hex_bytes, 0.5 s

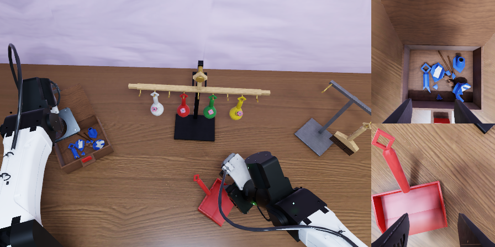R 140 721 205, -35 83 43, 72 -5 69, 41. L -327 662 337, -25 87 42, 86 0 50, 39. Camera 849, 2 88 47, 100 -2 0

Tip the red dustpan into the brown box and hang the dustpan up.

84F74884D8C77D973F90880080080080080080094C
